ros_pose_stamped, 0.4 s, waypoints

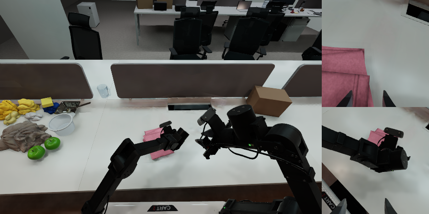R 193 -138 401, 48 50 -72, 72 -69 0, 39. L 437 -42 75, 80 17 -57, 33 -93 19, 30. Camera -98 27 856, 70 -3 -71, -2 -100 3
right_pose: {position: {x: 0.1927, y: -0.1383, z: 0.4009}, orientation: {x: -0.854, y: -0.365, z: -0.342, w: 0.144}}
right_gripper: {position: 0.0392}
left_pose: {position: {x: 0.4374, y: -0.0416, z: 0.0745}, orientation: {x: 0.866, y: 0.191, z: 0.462, w: 0.005}}
left_gripper: {position: 0.0303}

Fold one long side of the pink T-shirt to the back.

right_pose: {position: {x: 0.1925, y: -0.1385, z: 0.4009}, orientation: {x: -0.854, y: -0.365, z: -0.342, w: 0.144}}
right_gripper: {position: 0.0376}
left_pose: {position: {x: 0.4372, y: -0.0413, z: 0.0598}, orientation: {x: 0.865, y: 0.192, z: 0.463, w: 0.004}}
left_gripper: {position: 0.0302}
